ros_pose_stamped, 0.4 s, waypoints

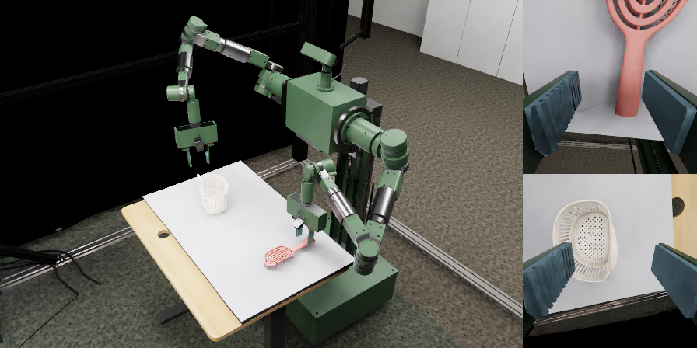R 458 -187 235, 3 9 -100, 97 -24 0, 65. L 280 265 89, -1 0 -100, 11 -99 0, 49. Camera 1169 1300 1291, -46 -68 -56, -83 56 0
right_pose: {position: {x: 0.4584, y: -0.1871, z: 0.2354}, orientation: {x: -0.787, y: -0.616, z: -0.038, w: 0.029}}
right_gripper: {position: 0.0648}
left_pose: {position: {x: 0.2802, y: 0.2646, z: 0.0886}, orientation: {x: -0.998, y: -0.057, z: 0.003, w: 0.001}}
left_gripper: {position: 0.0493}

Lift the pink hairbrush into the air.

right_gripper: {position: 0.0650}
left_pose: {position: {x: 0.3041, y: 0.2408, z: 0.1075}, orientation: {x: -0.999, y: -0.034, z: 0.000, w: -0.001}}
left_gripper: {position: 0.0557}
